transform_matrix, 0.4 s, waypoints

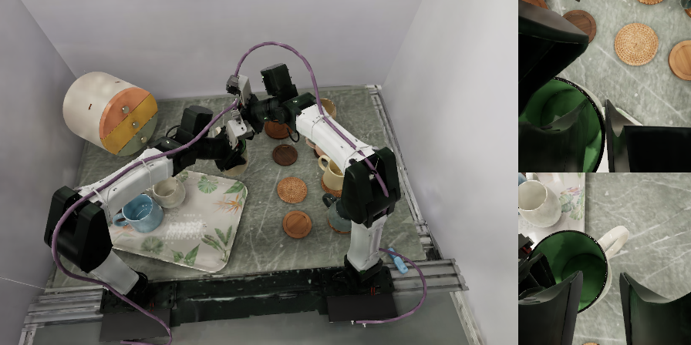R 408 3 233, 26 84 -47, 94 -33 -5, 39. L 334 -8 182, 28 -79 -55, -95 -32 -2, 14. Camera -140 -40 909, 50 -2 -87, -7 -100 -2
right matrix: 0.198 0.944 0.264 0.408 0.433 -0.326 0.841 0.003 0.879 -0.053 -0.473 0.233; gripper: 0.039
left matrix: 0.164 -0.946 0.278 0.334 -0.527 -0.322 -0.786 -0.008 0.834 -0.018 -0.551 0.182; gripper: 0.014

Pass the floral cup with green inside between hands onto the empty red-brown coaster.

right matrix: 0.212 0.932 0.293 0.418 0.436 -0.359 0.825 0.028 0.874 -0.047 -0.483 0.177
left matrix: 0.167 -0.946 0.277 0.334 -0.526 -0.323 -0.786 -0.008 0.834 -0.015 -0.552 0.182; gripper: 0.000
